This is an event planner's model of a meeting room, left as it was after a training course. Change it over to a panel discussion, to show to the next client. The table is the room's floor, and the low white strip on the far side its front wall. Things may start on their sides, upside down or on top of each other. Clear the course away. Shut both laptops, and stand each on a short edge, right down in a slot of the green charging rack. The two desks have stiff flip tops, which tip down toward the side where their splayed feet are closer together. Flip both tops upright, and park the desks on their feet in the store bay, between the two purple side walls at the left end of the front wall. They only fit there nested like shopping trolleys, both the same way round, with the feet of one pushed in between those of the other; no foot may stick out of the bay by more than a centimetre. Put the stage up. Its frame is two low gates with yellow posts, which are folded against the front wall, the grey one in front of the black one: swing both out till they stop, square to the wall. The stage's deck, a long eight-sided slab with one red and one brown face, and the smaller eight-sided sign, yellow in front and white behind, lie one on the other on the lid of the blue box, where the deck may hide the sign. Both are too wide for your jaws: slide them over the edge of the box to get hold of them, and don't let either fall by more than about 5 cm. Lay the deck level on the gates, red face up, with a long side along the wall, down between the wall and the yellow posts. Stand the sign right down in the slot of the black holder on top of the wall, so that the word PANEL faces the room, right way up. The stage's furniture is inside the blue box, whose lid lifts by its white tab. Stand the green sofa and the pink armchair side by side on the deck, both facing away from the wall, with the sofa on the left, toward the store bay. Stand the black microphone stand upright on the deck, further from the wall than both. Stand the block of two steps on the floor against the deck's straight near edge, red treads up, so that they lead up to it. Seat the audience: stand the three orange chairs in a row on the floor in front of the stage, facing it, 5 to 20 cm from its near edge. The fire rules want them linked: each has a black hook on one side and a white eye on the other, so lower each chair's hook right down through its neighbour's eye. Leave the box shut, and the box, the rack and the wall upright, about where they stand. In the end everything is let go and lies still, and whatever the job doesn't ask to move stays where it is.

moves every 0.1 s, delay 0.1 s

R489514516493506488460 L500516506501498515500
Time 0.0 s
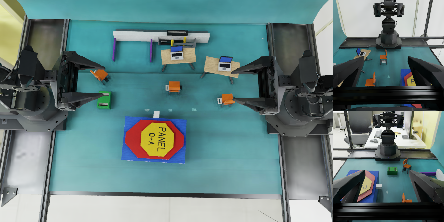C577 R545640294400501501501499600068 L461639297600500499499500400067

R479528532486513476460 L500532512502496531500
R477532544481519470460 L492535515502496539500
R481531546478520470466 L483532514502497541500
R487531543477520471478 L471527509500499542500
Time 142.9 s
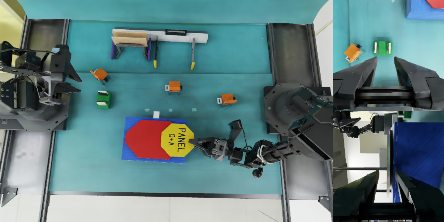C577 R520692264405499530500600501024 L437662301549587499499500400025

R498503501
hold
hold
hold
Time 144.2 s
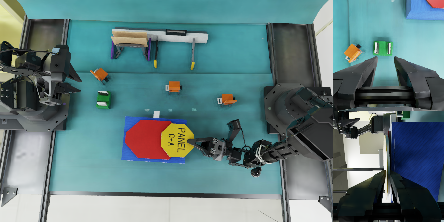C577 R519692264405500530500600500004 L437662301549587499499500400025

R500468503
R494459520491510504497
R489460537483519507497
R486467552477527510497
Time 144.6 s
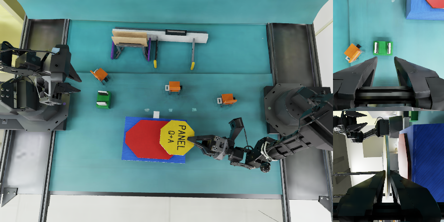C577 R518681269408500539496600491004 L437662301549587499499500400025

R485470556473530513497
R488475555472530515497
R491478553472530516497
R494481551472530517497
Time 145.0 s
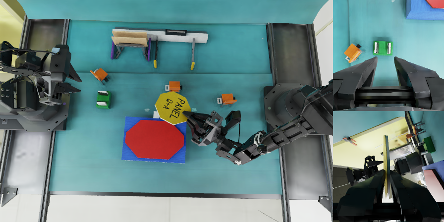C577 R514673290428504569473590466004 L437662301549587499499500400025

R495483549472529517497
R497485547473529519497
R497486544473529520497
R498489542474529520497
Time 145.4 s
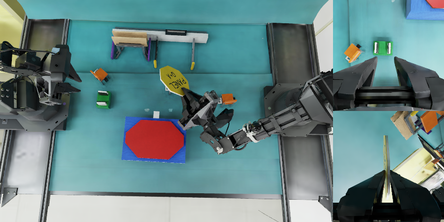C577 R514670307455518587441567456004 L437662301549587499499500400025

R499490540474529521497
R499492537474529522497
R498493536474529523497
R496492533475529524497
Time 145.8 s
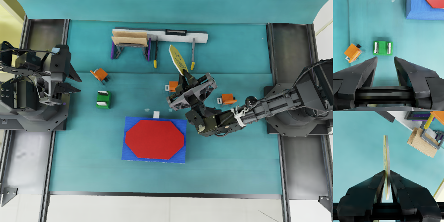C577 R515670321481538591413537466004 L437662301549587499499500400025

R496493531476529525497
R495495530477529525497
R493497528477529525497
R491498527478529524497
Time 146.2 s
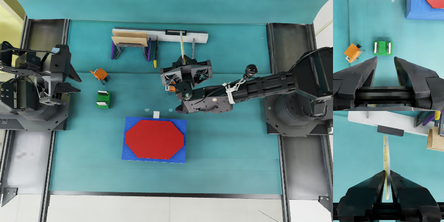C577 R516669331497557582401508491004 L437662301549587499499500400025

R490501527478530524497
R489501527478530524497
R488501527478530525497
R487499528479530525497
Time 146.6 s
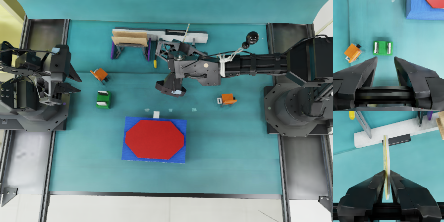C577 R514670341506577564406483529004 L437662301549587499499500400025

R486500528479531525497
R487499529479531524497
R488498530479531524497
R488498530479532524497
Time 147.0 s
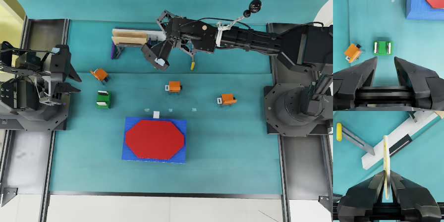C577 R512672352503593538435473571004 L437662301549587499499500400025

R490498532478532523497
R491497532478532522497
R492498533478532522497
R496496533478533521497
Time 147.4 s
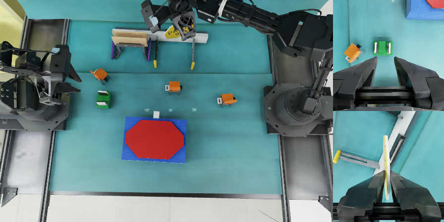C577 R512674363491599514475484596004 L437662301549587499499500400025

R498495533477532520497
R496494522485521515497
R495493511494510509497
R490492500499502505497
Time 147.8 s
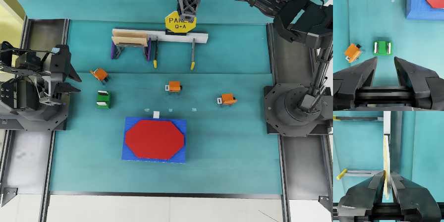C577 R514675373478598500506501600004 L437662301549587499499500400025

R489493496500500504497
R489492496500500503497
R489493496500500503497
R492495497
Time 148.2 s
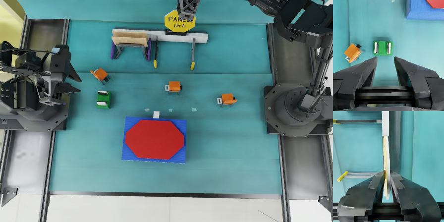C577 R512674372476597500506501600004 L437662301549587499499500400025

R495496499
R497497499
hold
hold
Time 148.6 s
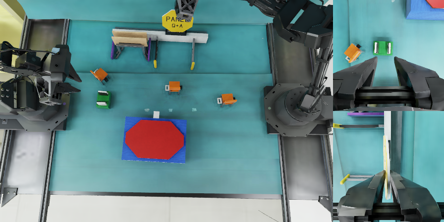C577 R511673371475597500506501600004 L437662301549587499499500400025

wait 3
R500502499504501500497
R499505497508501500497
R501505497509501500497
R501499497506500501497
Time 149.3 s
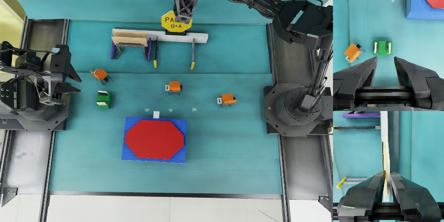C577 R510676372475597507507495600004 L437662301549587499499500400025

R503496498
R503496499
R504494500
R504494499
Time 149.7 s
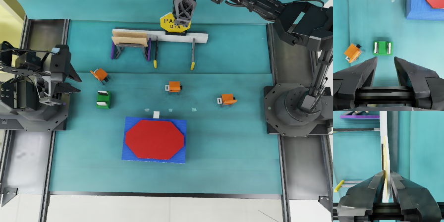C577 R509677371475596508507493600004 L437662301549587499499500400025

R505494499
R504494499
R503496499
R502497500
R502499500
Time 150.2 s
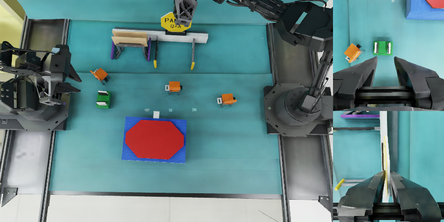C577 R510675371474596509507493599004 L437662301549587499499500400025

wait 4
R501499501
R501497501
R501497501
R500497501
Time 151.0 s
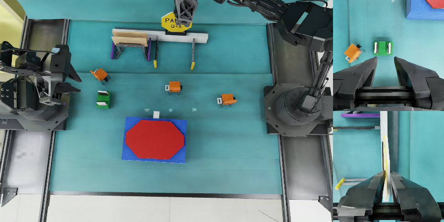C577 R511675371475596509507493600004 L437662301549587499499500400025

R500504501
R500509500
R501512500500500499497
R501509500
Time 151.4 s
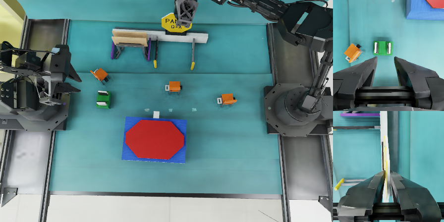C577 R511677371474596509507492599004 L437662301549587499499500400025

R500510499
R500512499
R499513499
R499511500
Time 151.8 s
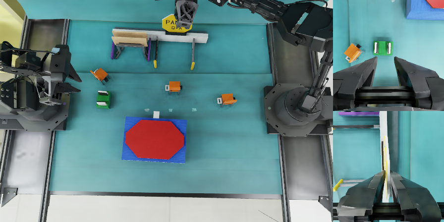C577 R511679371475596510507492599004 L437662301549587499499500400025

R498506500
R499503501499499500497
R499503501
R498504500
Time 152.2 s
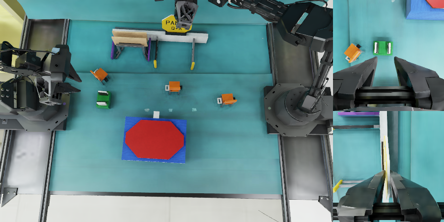C577 R511679371474596510507492599004 L437662301549587499499500400025

R498503500
R498503500
R499504501
R498504500
R498503500
R499503500
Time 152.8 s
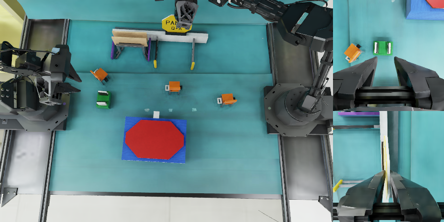C577 R511679371474596509507492599004 L437662301549587499499500400025

R499503500
R499503500
R499502500
hold
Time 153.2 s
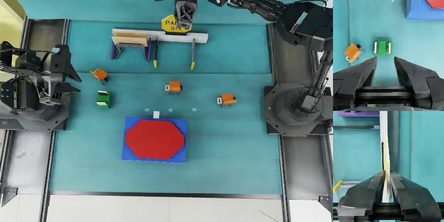C577 R511679371474596509507493599004 L437662301549587499499500400025

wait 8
R500501500500500500521
R500500500500501500521
R500499500500500500515
hold
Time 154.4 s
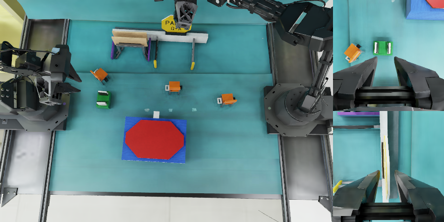C577 R511680371475596509507493600023 L437662301549587499499500400025

hold
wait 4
R502488498
R506477498
R504467490502496500500
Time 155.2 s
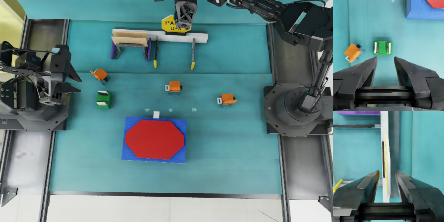C577 R511679370476597507506494600023 L437662301549587499499500400025

R501461482503492500500
R488475459504480497526
R476492439505469494526
R471503425506463492514
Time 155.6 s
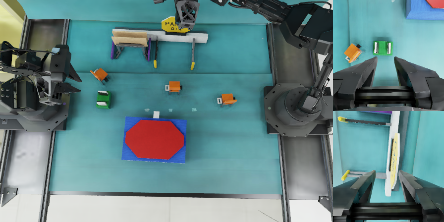C577 R509672360479598506486491599047 L437662301549587499499500400025

R472507420506462492500
R480512423505462491500
R485514425505463491500
R491517424505462490500
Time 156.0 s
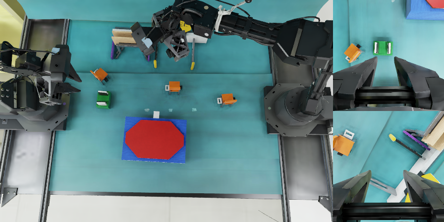C577 R500674335484599503445489583048 L437662301549587499499500400025

R494518423506462490500
R500518421506461490500
R505518421506461490500
R511519422506460489500
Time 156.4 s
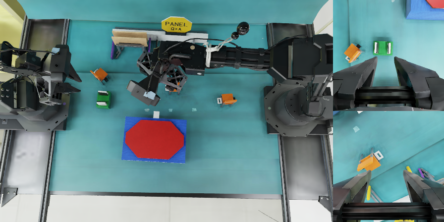C577 R497678304493600505409491541048 L437662301549587499499500400025

R516520424506460489500
R513515452504475492500
R509510480503490495500
R506507502502499496500
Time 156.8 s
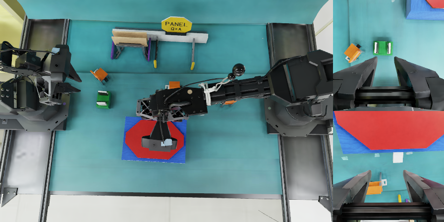C577 R499681283498600507400497506048 L437662301549587499499500400025

R504506508501501497500
R503506506
R503505506
R502505505
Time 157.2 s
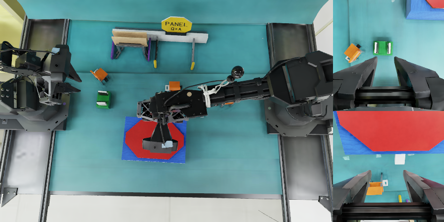C577 R500682284499600508400499506048 L437662301549587499499500400025

R503504504
R502502502
hold
hold
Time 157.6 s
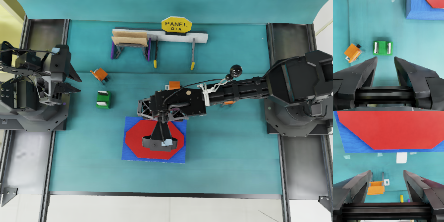C577 R500683285500600508400500507048 L437662301549587499499500400025

hold
R501511498
R502520496499500498500
R501520496
R500518496
R499516496
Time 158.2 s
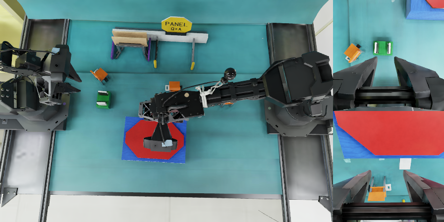C577 R501689285503600508400502507048 L437662301549587499499500400025

R500515497
R500512497
R500508497
R499507497
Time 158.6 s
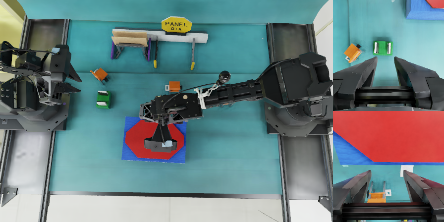C577 R501693285503600508400502506048 L437662301549587499499500400025

R499507498
R499507498
R499503497
R498499497500501502500
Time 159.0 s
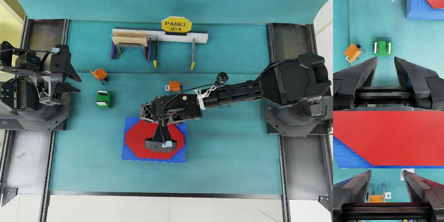C577 R501694284502600508400502506048 L437662301549587499499500400025

R498499497
R499500498
R499499498
R499498497
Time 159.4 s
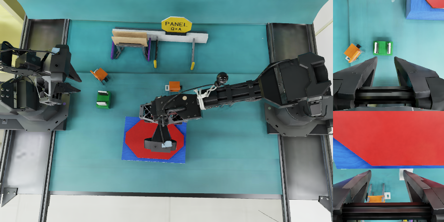C577 R501695284502600508400501507048 L437662301549587499499500400025

R499498498
R500499498
R500500498
R500498498
R500499498
R500499498
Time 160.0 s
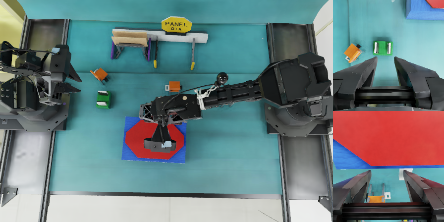C577 R500695284501600508400500507048 L437662301549587499499500400025

R500499499
R500498499
R500499498
R500498498
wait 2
R498500496
R497500494
R495500492
R493500489
R491501485
